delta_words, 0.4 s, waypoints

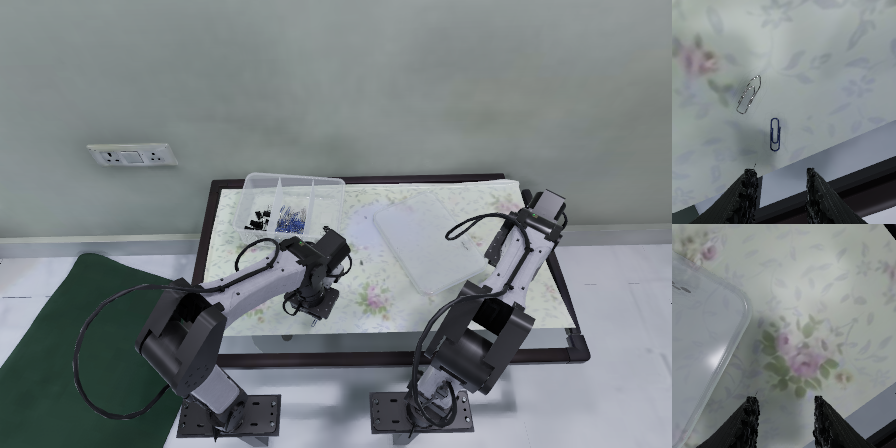R 363 801 429, 20 95 26, 80 -1 -60, 30. L -61 872 357, 4 100 3, 89 -3 -45, 26. Camera 938, -1 83 56, 100 2 0

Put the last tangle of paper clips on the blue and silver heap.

R right 0 tipaway 0 open 1 L left 6 down 9 near 5 tipnear 1 tipleft 1 close 1
